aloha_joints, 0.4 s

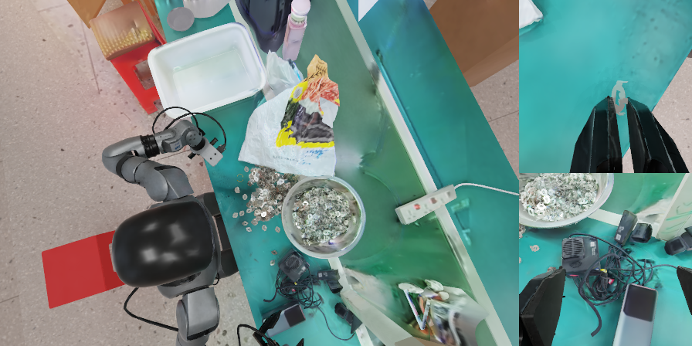R joints 22 -39 -71 -49 27 73 73, 166 -277 213, 74 32 -59, 40 -92 -1, 80. L joints 51 44 32 -37 8 19 -65, 70 254 40, 19 -29 -94, -85 -52 -1, 8. Camera 173 9 875, 5 17 -98, 96 -29 0
[0.888, 0.762, 0.562, -0.654, 0.144, 0.335, -1.132, 0.10, 0.378, -0.678, -1.245, -0.852, 0.479, 1.267, 1.281, 1.00]

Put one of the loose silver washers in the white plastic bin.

[0.755, 0.925, 0.958, -0.425, -0.047, 0.369, -1.267, 0.00, 0.378, -0.678, -1.245, -0.852, 0.479, 1.267, 1.281, 1.00]
